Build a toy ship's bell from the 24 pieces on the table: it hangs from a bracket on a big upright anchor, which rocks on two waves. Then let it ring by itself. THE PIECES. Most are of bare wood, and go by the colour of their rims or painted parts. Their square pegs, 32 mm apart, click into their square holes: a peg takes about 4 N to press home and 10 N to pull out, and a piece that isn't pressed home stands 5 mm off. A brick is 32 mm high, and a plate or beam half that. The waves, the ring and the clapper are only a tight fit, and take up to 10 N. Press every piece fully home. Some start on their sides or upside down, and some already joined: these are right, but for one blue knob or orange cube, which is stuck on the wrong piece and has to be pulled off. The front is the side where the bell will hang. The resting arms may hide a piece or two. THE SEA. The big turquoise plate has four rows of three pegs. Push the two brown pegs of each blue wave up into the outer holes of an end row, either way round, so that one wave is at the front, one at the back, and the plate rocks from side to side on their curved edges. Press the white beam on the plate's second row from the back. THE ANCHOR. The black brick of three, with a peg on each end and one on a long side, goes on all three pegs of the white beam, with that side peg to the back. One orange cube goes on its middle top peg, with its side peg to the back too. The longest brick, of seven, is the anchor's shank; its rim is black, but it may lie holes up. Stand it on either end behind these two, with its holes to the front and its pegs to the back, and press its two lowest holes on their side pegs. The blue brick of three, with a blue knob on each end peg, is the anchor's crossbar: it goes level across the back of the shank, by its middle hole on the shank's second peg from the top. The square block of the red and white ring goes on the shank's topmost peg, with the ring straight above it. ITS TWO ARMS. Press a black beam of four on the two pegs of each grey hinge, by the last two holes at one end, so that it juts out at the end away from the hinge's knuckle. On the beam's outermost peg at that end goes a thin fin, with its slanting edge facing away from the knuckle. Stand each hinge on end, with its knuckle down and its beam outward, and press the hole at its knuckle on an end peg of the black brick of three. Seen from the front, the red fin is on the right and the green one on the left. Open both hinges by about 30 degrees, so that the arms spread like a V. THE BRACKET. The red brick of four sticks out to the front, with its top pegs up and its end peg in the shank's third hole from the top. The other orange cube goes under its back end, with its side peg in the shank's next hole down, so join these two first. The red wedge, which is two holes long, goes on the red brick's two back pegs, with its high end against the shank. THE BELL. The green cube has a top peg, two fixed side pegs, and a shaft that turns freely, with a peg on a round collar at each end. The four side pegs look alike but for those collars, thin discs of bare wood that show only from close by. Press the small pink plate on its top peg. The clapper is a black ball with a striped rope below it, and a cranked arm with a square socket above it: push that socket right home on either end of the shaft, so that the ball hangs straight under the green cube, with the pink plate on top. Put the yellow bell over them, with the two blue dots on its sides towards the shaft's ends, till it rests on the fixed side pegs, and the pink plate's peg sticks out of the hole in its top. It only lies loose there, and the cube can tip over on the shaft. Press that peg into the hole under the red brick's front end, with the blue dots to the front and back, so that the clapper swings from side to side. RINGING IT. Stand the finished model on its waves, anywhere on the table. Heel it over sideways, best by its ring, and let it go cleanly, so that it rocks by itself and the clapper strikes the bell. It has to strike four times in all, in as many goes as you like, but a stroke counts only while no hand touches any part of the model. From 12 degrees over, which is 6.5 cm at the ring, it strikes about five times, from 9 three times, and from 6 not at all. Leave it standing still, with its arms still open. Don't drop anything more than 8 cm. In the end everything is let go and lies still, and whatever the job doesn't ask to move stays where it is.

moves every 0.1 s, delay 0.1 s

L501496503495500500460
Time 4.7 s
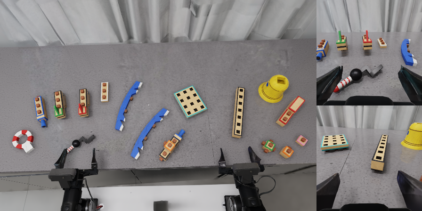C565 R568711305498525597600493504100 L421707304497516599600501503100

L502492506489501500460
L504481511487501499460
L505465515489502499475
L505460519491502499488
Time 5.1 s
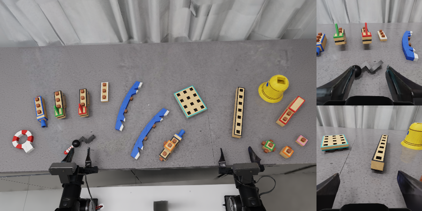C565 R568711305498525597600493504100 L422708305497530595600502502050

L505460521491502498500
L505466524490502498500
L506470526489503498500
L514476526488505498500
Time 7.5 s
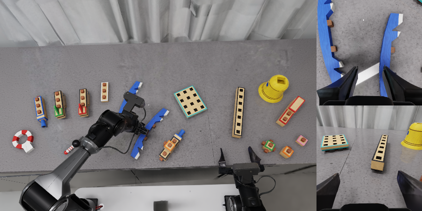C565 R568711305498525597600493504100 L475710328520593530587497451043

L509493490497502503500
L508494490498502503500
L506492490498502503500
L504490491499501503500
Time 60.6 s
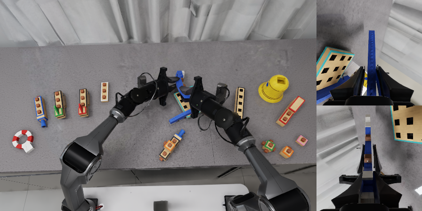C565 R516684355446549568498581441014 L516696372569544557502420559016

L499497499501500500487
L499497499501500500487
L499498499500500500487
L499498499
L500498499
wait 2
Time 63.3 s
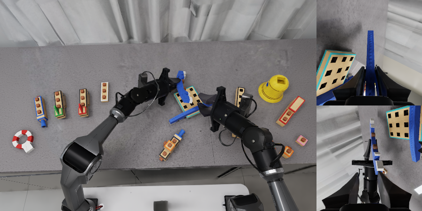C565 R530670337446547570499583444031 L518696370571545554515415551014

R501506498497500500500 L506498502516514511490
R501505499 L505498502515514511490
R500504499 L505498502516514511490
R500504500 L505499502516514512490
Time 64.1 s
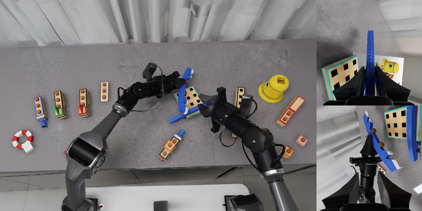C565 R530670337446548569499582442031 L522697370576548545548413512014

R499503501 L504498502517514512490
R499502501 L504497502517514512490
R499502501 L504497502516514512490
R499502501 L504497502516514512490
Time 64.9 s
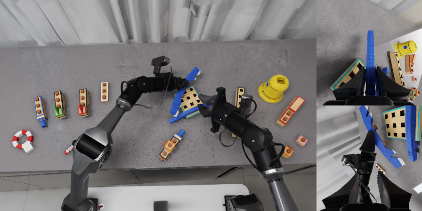C565 R530671337446549569499581442031 L525699370575556536566432467014

L505495502517513511490
L505494501517513510490
L507494500517514510490
L508493500518514510490
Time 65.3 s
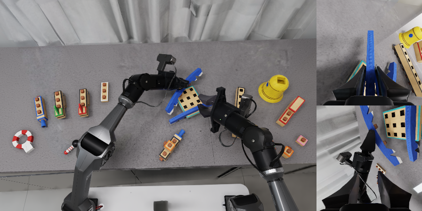C565 R530671337446549569499581442031 L525700370573560533567448447014

L508493500518514510490
L508493500518514510490
L508493500518514510490
L508492501518514510490
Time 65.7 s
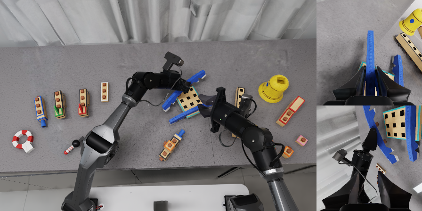C565 R530671337446549569499581442031 L527701370570564531562467429014

L507492501518514510490
L507492501517514510490
L507492501517514510490
L507495501514511508490
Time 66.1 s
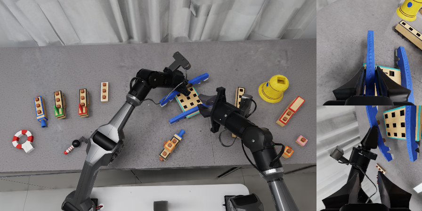C565 R530671337446549569499581442031 L528702370566569529552486415014

L506498501512509506490
L505500502508505502490
L504499503506503500490
L503497503504501498490
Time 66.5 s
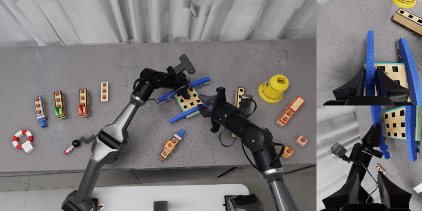C565 R530671337446549569499581442031 L529706369563573528543497410014

L504494504504500497490
L504492504504499496490
L505490503505499496490
L505488503505499495490
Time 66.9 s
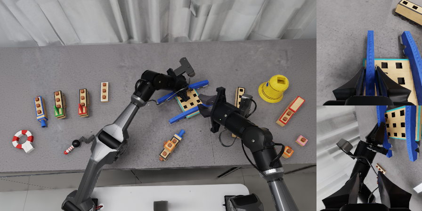C565 R530671337446549569499581442031 L529710370561574527542498409014

L506484502504500495490
L505484502504500495490
L505484502503500495490
L505484502503499496490
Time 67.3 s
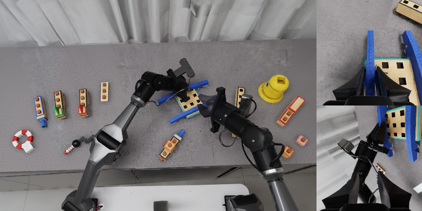C565 R530671337446549569499581442031 L529711370562574528542499409014

L505484502503499496490
L504484502503499496490
L504486502503499496490
L503487501503500497490
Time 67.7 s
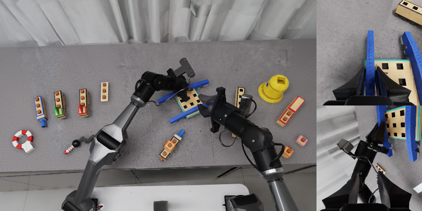C565 R530671337446549569499581442031 L529710370562573529542499409014

L503491500
L501497500
hold
hold
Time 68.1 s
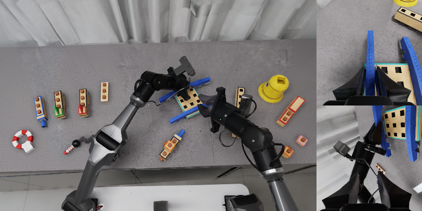C565 R530671337446549569499581442031 L530707370564571530543500410014

hold
L501504500
L502508500499500501490
L502511500
L501511500
L500511500
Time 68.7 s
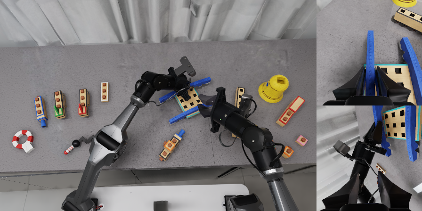C565 R530671337446549569499581442031 L531707370564570530542501409014

L500512501
L500511500
L500509500
L500509500
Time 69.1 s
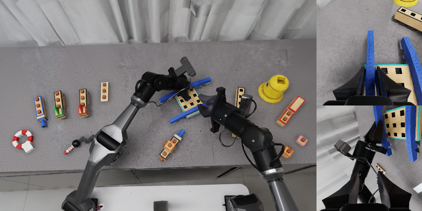C565 R530671337446549569499581442031 L531708370564570530542500409014

L499509500
L499509500
L499508500
L500506500
L500505500
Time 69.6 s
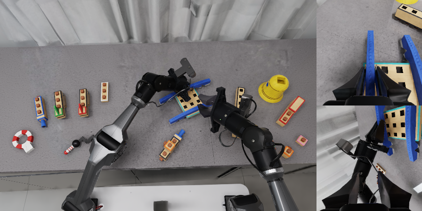C565 R530671337446549569499581442031 L530710370564571530542500409014

L500505500
L500505500
L500503500
hold
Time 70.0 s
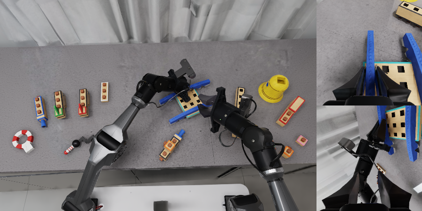C565 R530671337446549569499581442031 L530712370563571530543500410014

hold
hold
L500498500
hold
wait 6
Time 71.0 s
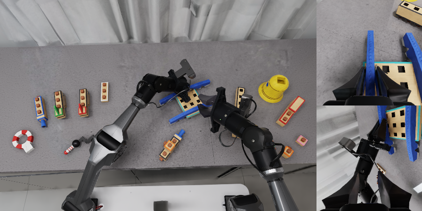C565 R530671337446549569499581442031 L531712371564571530542500409014

hold
hold
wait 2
L497516497497500504490
L494531495494501507490
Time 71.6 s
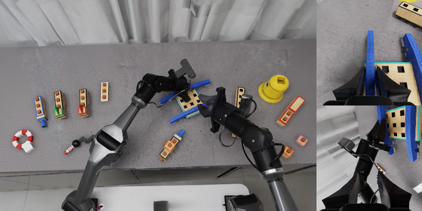C565 R530671337446549569499581442031 L531712370564571530542500409014

L495530495494501506490
L492539493493501508490
L489551491491502511490
L486562488489502513490
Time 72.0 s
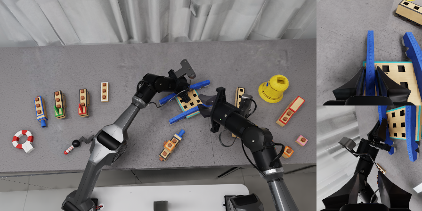C565 R530671337446549569499581442031 L531712370563572529542500409014

L484572486487503515490
L484571486487503515490
L483573484486503516490
L483574484486503516490
L483573484486503516490
L483572484487503516490
L483572484487503516490
L483572483486503515490
L483572484486503515490
L483572484486503515490
L483573484486503516490
L483573484486503516490
L483572484486503516490
L483572484486503515490
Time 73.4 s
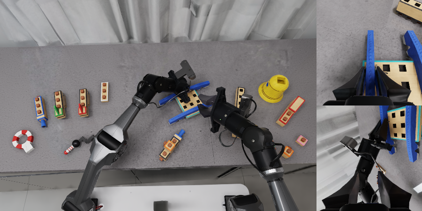C565 R530671337446549569499581442031 L530714370563573529542500409014

L483572484487503515490
L483573484487503516490
L500500500500500500490
hold
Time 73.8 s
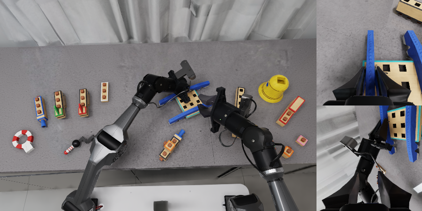C565 R530671337446549569499581442031 L530714370563573529542500409014

L499508499
L498508499
L499508500
L499507500499499500490
L499507500
L499508500
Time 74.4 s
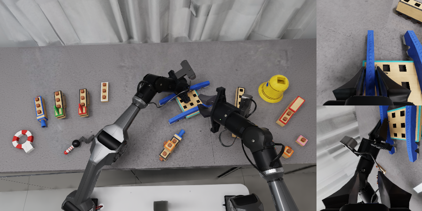C565 R530671337446549569499581442031 L530714370563572529542500409014

L499507500
L499507500
L499507500
L499507500
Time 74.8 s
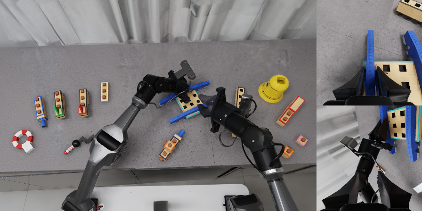C565 R530671337446549569499581442031 L530714370563572529542500409014

L499506500
L499506500
L499506500
L499494500
L499482499
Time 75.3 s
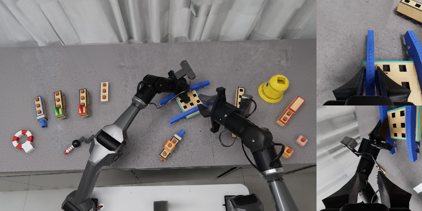C565 R530671337446549569499581442031 L530714370563572529542500409014

L494478500496497499490
L489473500494493497490
R502509503497502502500 L483471500491489495490
R503518506495504504500 L479468502489485493490
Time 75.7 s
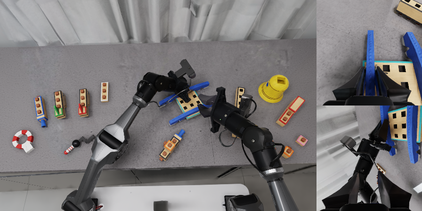C565 R530671337446549569499581441031 L530713369562575526545493411014

R505525508493506506500 L475466503488483491490
R506528509492507507500 L474465503488482490490
R506528510492507507500 L476464501488482489490
R506527509492507507500 L479463500488482488490
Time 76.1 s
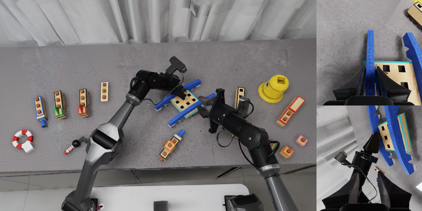C565 R531679339447551568492576436031 L522712369559577524560478423014

R506527509492507506500 L480463499488481488490
R506527508492506506500 L481462499489481487490
R506527508492506506500 L482463497489481487490
R505527507493506506500 L484464497489482487490
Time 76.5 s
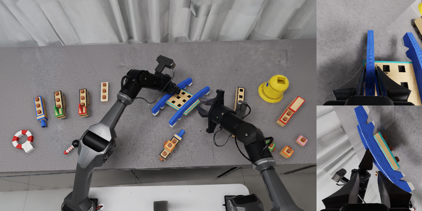C565 R532687342450554567483570430031 L514709368560577524572462441014

R503526508494505505500 L489464495489482486490
R501524508494504505500 L494464494488483486490
R497522510495503504500 L497465492488483485490
R494520510496501503500 L499465492488483485490
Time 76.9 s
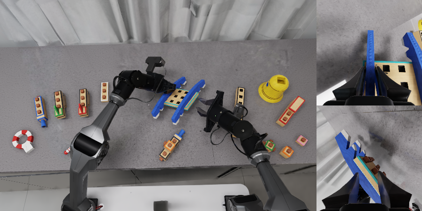C565 R533696346452557567474564427031 L510705366562575525577448463014

R493513505 L499466491487483485490
R494506499 L500467492487483485490
R495501496 L499467492487483485490
R495499494 L499468492487484485490
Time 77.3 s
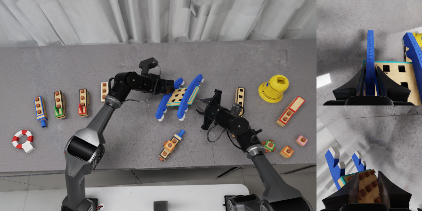C565 R533700350453557567471562427031 L509702363565572525576436487014

R495500494 L499468492486484485490
R495499494 L499469492486484485490
R495499494 L499470491486484485490
R495500494 L499470491486484485490
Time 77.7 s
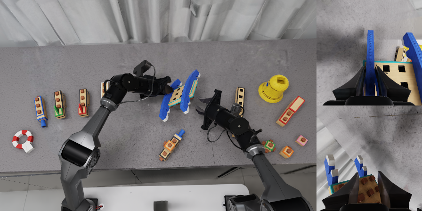C565 R533700350452557567472562427031 L508698360568569525569428511014

R497499496 L499471491486484485490
R498498497 L499471492485484485490
R499497499 L499472492485484485490
R500498500 L499473491485485486490
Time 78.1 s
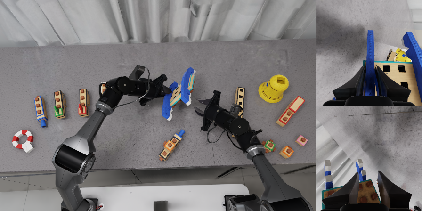C565 R532700348451558565473561425031 L507695357571566526556425535014

L506477489484488486490
L512480487483490485490
L520485484482494486490
L523487484483497487490
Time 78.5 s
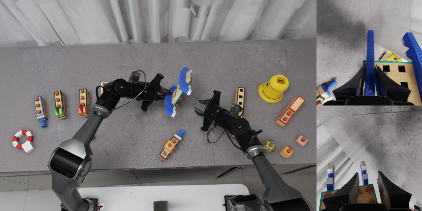C565 R532700348451558565473561425031 L507693354574563525542428556014

L524487483486500488490
L520489486490502491490
L518490486490502492490
L517491487491502493490
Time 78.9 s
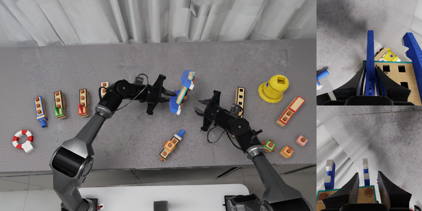C565 R532700348451558565473561425031 L512693351578559521534432566014

L517490487491502493490
L516490487491503493490
L515489487492503493490
L515487487492503493490
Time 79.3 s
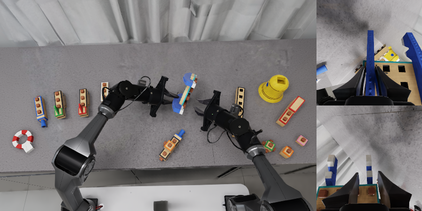C565 R532700348451558565473561425031 L515694349579558517531437571014

L515486486493503493490
L514486487493503494490
L511486489495503494490
L509486491496503495490
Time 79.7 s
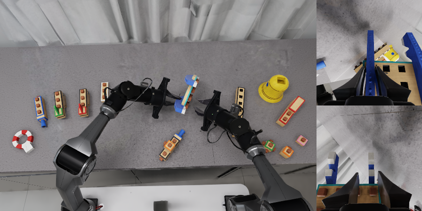C565 R532700348451558565473561426031 L517695348581557515529439574014

L508485492497503495490
L508485492498503495490
L508485492498504495490
L507487493498503496490
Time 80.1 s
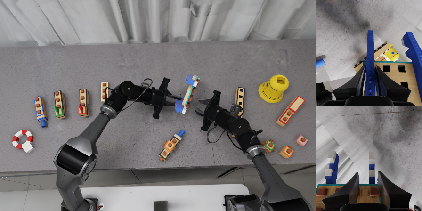C565 R532700348451558565473561426031 L518694347582556514529440575014

L504490495499502497490
L502495497
L501498499
hold
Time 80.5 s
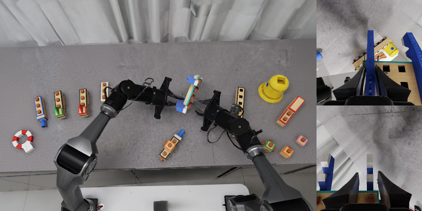C565 R532700348451558565473561426031 L519692346584554511528440575014

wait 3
R495508505501502502500
R491514510501504504500
R491517511500505503500
R492520511498503501500
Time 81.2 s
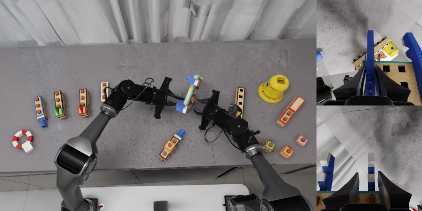C565 R530701350450554568469562428031 L519691346584554511528440575014

R492517510
R491515509
R491510508
R491507507
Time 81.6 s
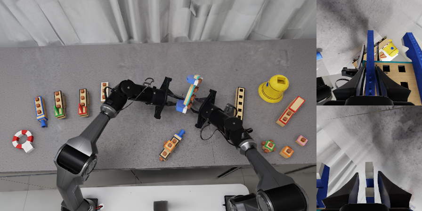C565 R529706354453556569466560428031 L519691346584554511528440575014

R492505504
R492504503
R491505503
R490504503
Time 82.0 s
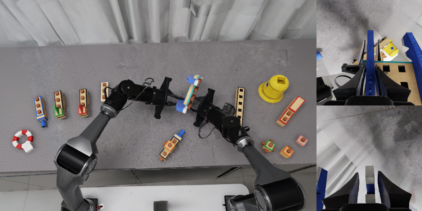C565 R528707356454556569466561428031 L519691346584554511528440575014

R491503502
R491502501
R492501500500497501500
R492501499500497501500
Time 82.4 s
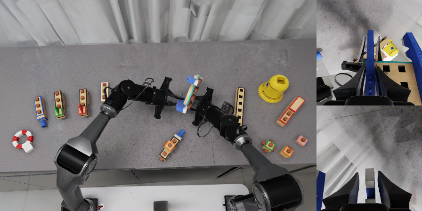C565 R527708357454556569466561428031 L519691346584554511528440575014

R493500498500497501500
R493500497500497501500
R493500497500497500468
R493500497500496500468
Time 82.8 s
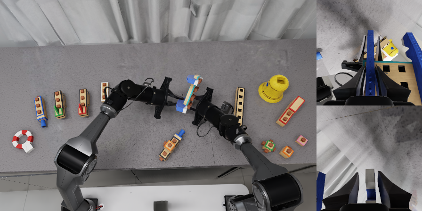C565 R527709358454556569465560428024 L519691346584554511528440575014

R494500497500497501483
R495499498500498501485
R495500498500498501486
R495499498500498502486
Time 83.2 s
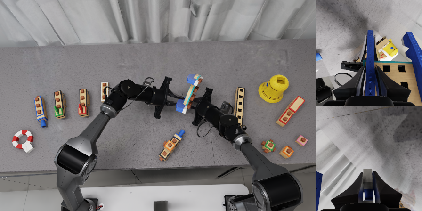C565 R527709357454556569467561428015 L519691346584554511529439574014

R496499498
R496499498
R497499498
R497499498
